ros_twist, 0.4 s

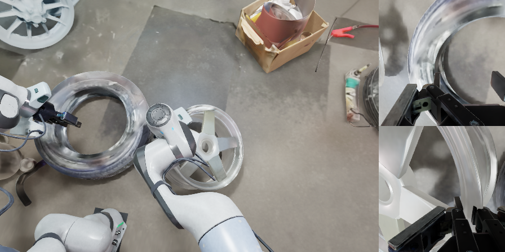R 404 35 282, 7 -2 -100, -2 100 -3, 14. L 382 436 334, -1 -34 -94, -1 94 -34, 71. Camera 188 -71 1161, 31 5 -95, 17 -99 0

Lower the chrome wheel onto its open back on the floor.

right_twist: {linear: {x: 0.002, y: 0.075, z: -0.073}, angular: {x: -0.27, y: 0.01, z: -0.01}}
right_gripper: {position: 0.000}
left_twist: {linear: {x: 0.000, y: 0.000, z: 0.000}, angular: {x: 0.00, y: 0.00, z: 0.00}}
left_gripper: {position: 0.071}
